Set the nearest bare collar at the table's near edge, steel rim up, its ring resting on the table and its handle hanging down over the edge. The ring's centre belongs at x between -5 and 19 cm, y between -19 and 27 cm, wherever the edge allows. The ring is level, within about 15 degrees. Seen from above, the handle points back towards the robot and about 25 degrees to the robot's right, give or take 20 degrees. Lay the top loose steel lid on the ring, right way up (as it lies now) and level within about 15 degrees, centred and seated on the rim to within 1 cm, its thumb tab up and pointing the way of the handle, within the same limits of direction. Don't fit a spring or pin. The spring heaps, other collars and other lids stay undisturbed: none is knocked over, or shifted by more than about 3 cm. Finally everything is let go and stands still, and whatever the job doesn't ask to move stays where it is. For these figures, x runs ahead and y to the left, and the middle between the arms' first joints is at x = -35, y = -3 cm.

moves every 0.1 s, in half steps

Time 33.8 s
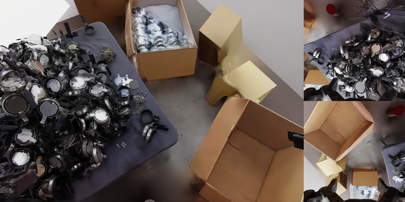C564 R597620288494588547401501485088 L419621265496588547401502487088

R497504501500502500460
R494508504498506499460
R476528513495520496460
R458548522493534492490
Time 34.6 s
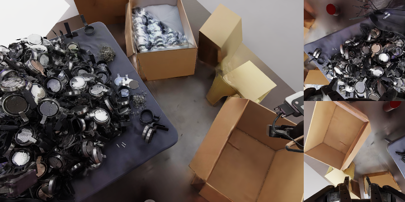C564 R587633294511592537401506515031 L419621265496588547401502487088

R347666577469620487482
R333676581466628488495
R323686585462636491500
R314696585459642493500
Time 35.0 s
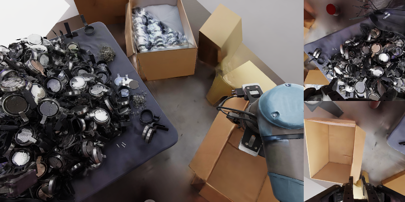C564 R574647301524595520414512549020 L419621265496588547401502487088

R308704587458646499500
R304710587456648503500
R304712587457648510500
R305710585459646516500
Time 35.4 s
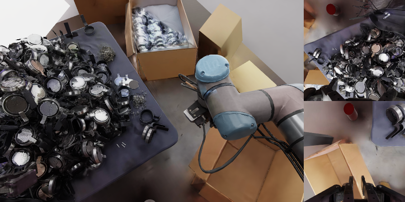C564 R551672312524596487456523587020 L419621265496588547401502487088

R316698581464640520500
R327684576467630522500
R354656567474610521500
R376630557481594520500
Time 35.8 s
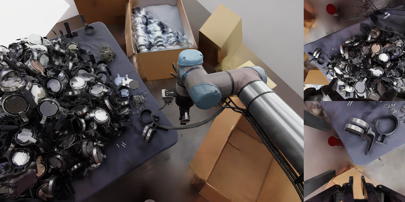C564 R530694321502594466505534594020 L419621265496588547401502487088

R412594544488568516500
R439564533492546512500
R464538520496528507500
R480522513498514504500
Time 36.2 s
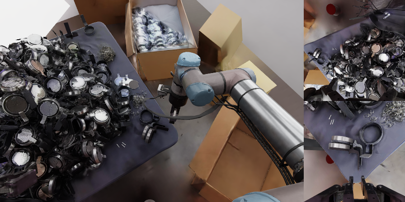C564 R522703325489592463524538589020 L419621265496588547401502487088

R490510506499508502500
R496506505
R498502504
hold
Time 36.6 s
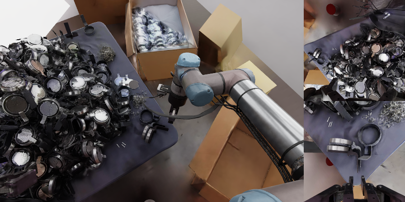C564 R521704325488592463526539589020 L419621265496588547401502487088

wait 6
R498504499
R498506499
R494520495501498498500
R491534491
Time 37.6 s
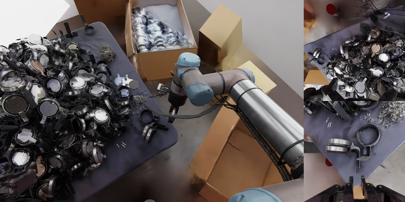C564 R521704326488592463526539589020 L419621265496588547401502487088

R489554481502498496500
R488572474
R488580470
R487584467
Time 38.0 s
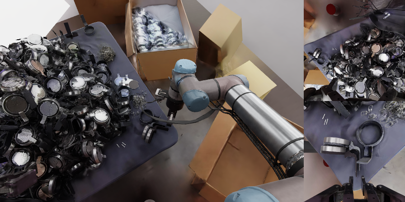C564 R519712324489593464526538589020 L419621265496588547401502487088

R490572471
R493560474
R495540482
R497526488
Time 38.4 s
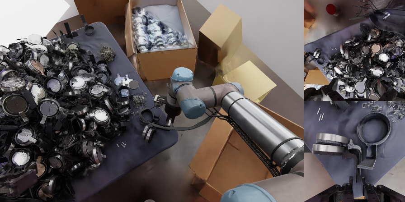C564 R518719321489593464526537589020 L419621265496588547401502487088

R497514492498500499481
R498508495498500499481
R498504495498500499481
R499504497
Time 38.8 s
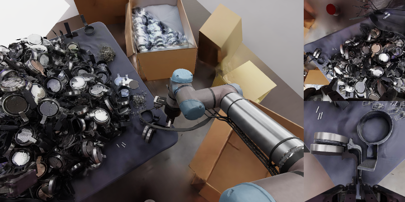C564 R518721320489593464526538589007 L419621265496588547401502487088

R499502497500500500493
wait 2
R501498498 L504502502
R503494499 L507506504498502499500
R506476496 L527522509495508497500
R512460495 L546536516488516497500
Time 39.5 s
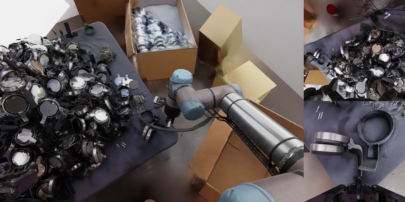C564 R518721320489593464526538589003 L419622265496588547401502487088

R517440493 L580564528481526493500
R521426493504500502498 L607584537474536490500
R511426486512506512498 L632604544469542487500
R502428479522510524498 L649618551465548485500
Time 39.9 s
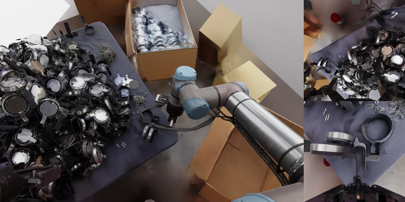C564 R520713319488593465526537589003 L431631269505592538400506500088

R479438461540520546498 L659624553461552485500
R460446449559528567498 L662628555461554485500
R442448436576536586498 L665630554459554484500
R433454432583538594498 L667630555459554484500
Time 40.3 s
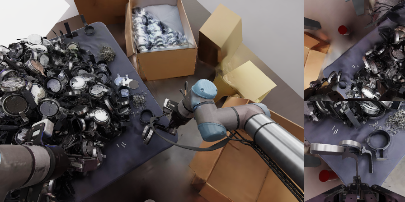C564 R516708314463592487529524593003 L450646276517597519403513521088

R442456436571532582498 L627598542470540488500
R446458438570532579498 L627598542470540488500
R455458442559526567498 L590568530480528490500
R457462448556526563498 L601578534476534490500
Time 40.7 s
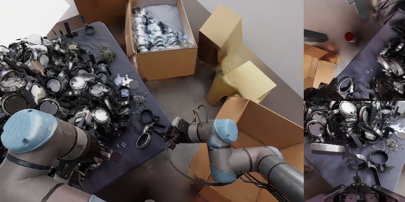C564 R509704307436575518536508593003 L465658281524597504409522534088

R462462446552522559498 L576558526482526491500
R462464446552522559498 L588566530479528492500
R463464448550522558498 L595574533478532491500
R469470454542518550498 L578560527481526493500
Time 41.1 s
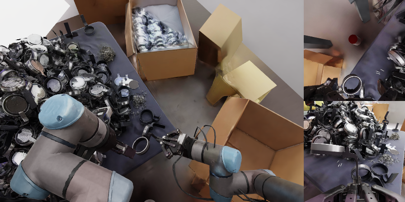C564 R505701302424554537544499590003 L475666284527596492414528543088

R475474461535516542498 L569552523483522494500
R479478465528512534498 L557544519486518493500
R486484473520508523498 L542532514489512495500
R492490480512504512498 L529522510493510496500
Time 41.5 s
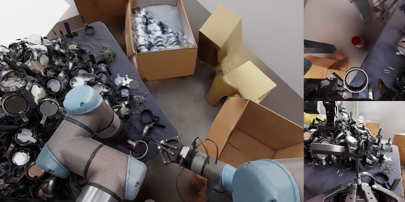C564 R502698299420537547549495587003 L483672287529594484418533547088

R496494489505502507498 L519512507496506498500
R498496495 L510506503
L506504501
L504502500
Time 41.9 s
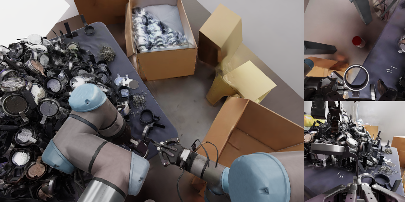C564 R502698298420535548550495587003 L484673287529594482419534549088

hold
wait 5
L500502500
L500506500
L506520496
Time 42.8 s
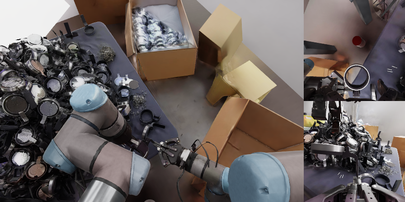C564 R502698298420535548550495587003 L485673287529594482420534549088

L512536493
L517554488497500501500
L522568486
L520564486
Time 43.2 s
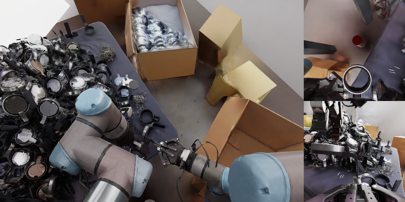C564 R502698298420535548550495587003 L487678286529594482420534549088

L520558487496500500500
L514542489
L508528493
L504518495498500499462
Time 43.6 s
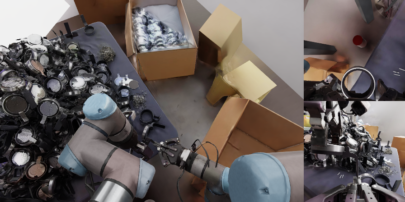C564 R502698298420535548550495587003 L488683285529594481420535548088

L502510496500500500462
L499506497500500500462
L499504497
L499502497500500500474
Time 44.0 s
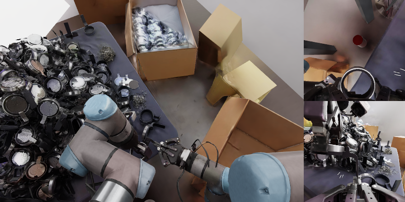C564 R502698298420535548550495587003 L489684285529594481420535548073

L499502497499500502477
L499500497500500500477
L499500497500500500477
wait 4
R500500500500500500520
R500500500500500500520
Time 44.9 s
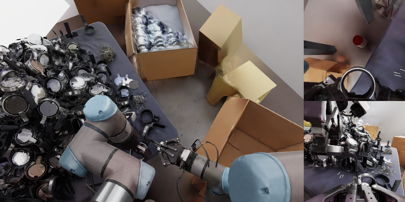C564 R502698298420535548550495587003 L489685285529594481420535548073

R501500498500500500520
R501500498500500500520
R520494492500500500509
R536488486
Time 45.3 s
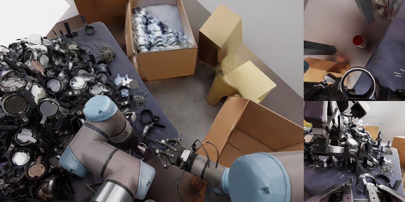C564 R502697297419534548550495587023 L489685285529594481420535548073

R554476489
R570466494
R572454526498502499500
R570444557494502499500
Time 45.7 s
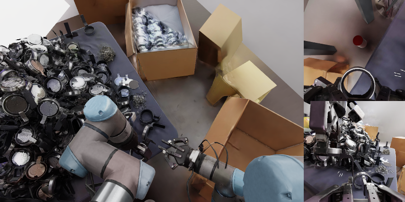C564 R509694297420535548550495587023 L489685285529594481420535548073

R552444594475510501500 L497504501502510501490
R536444622454518502500 L495510497504520500490
R503458644424534505500 L484528492511548501490
R477470656399548506500 L478544487515574501490
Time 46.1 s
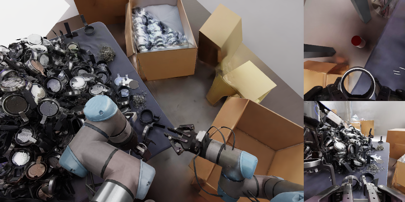C564 R514688310422542547555510583023 L488685284528594481424534556073

R450482661379566506500 L468566480522604500490
R434490663367580504500 L460580474524628501490
R424494665366596501540 L454590471529644501490
R417494664366606497540 L452594470531654500490
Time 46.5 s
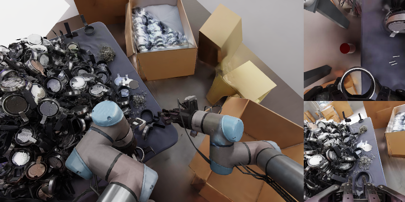C564 R507687331435564540575548546023 L483694282518596480460526588073

R415496665374616494540 L451596469531660500490
R416498664378624489540 L451598469533662501490
R416500664390634484528 L451596469533662501490
R416500664397640479513 L451594469533662501490
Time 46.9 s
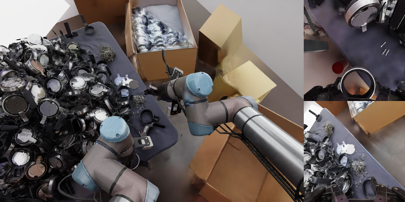C564 R498687349452582530583553486063 L478704279507599484517514598073

R414510663409644473500 L454588471531650500490
R412522662417648466500 L458582473529640501490
R411552650431640464500 L466566479522612500490
R410578639442632463500 L473550482518586500490
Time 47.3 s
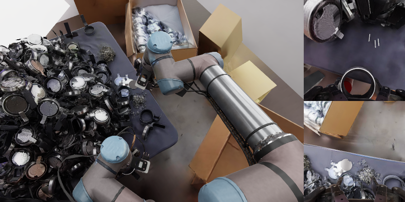C564 R486689372479597514555523420063 L472715275501600496574502567073

R418608609460604467500 L481534489511556501490
R426630584471582473500 L488520492506534501490
R438636554483554480500 L494512495504518502490
R451634532491532487500 L497506496502508501490
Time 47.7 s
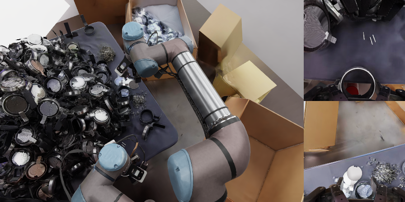C564 R478701383494600505526507404063 L471718274500600500585500553073

R465608516495516493500 L498504499
R476580508497508496500
R487552505
R493530501
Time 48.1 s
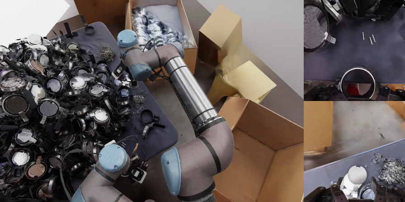C564 R473713386497600504519504402063 L471718274500600500586500552073

R497516501
R498508499
R500504500
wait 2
R501504498 L500502500
R501506498
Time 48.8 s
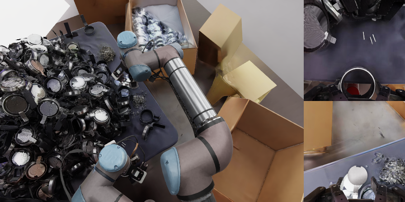C564 R473715386497600504519504402063 L470718274500600500585500552073

R501512498 L499508502
R502518496 L498514504
R501528498 L496522507
R501538498 L494530508
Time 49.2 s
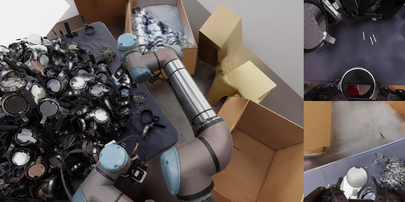C564 R473718385497600503519504402063 L470720275500600500585500552073

R500538500 L494532508
R499540502 L493532510
R499534502 L493526510
R499530502 L492518512
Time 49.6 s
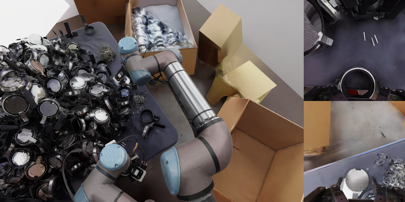C564 R473722385497600504519504402063 L470723276500600500585500552073

R500524500 L492512512
R500514500 L491506513
R500508500500500500485 L494502513
R500504500500500500485 L495500511
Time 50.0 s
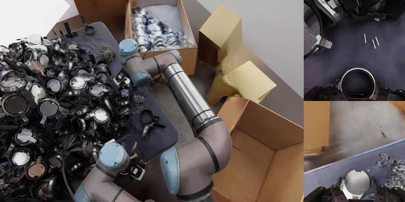C564 R473725385497600504519504402063 L469725277500600500585500552073

R500502500500500500485 L496500507
L497500505
R500504500498500499491
R502498496498500499491
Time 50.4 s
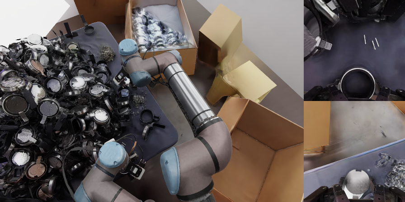C564 R473724385497600504519504402057 L469725277500600500585500552073

R502498496498500499491
R502498496
R502498496
R502498496
hold
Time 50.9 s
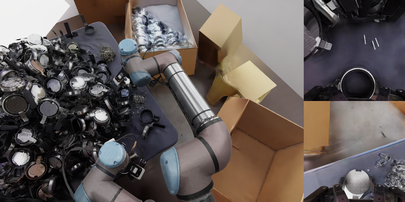C564 R473724385497600504519504402057 L469725277500600500586500552073

hold
hold
hold
R501494498 L499500502500500500515
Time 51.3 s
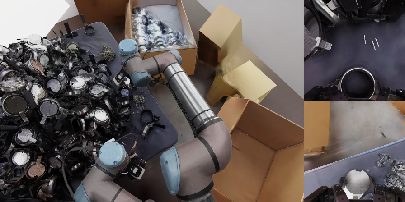C564 R473724385497600503519504402057 L469725277500600500586500552073

R501488498 L499500502500500500515
R503464499 L499500502500500500515
R503440499 L499500502502500501515
R512402497 L499494502502500501514
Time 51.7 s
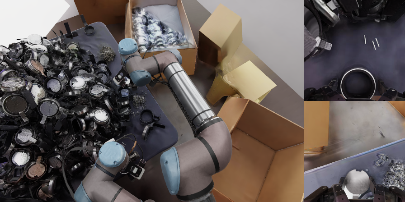C564 R473724385498600503519503402057 L468725277500600500585500552088

R523366498 L499488502
R537350489502498501490 L500466500
R547344481502494501490 L500446500
R542364451502478501490 L496418498
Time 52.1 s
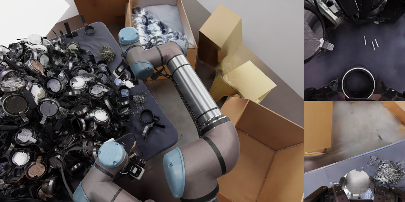C564 R476709384497600503519504402057 L468723277500600500585500552088

R533390423500462500490 L492396498
R516424376501436498490 L468388489
R499448339501414498490 L443384481
R486468302503392499490 L399386464
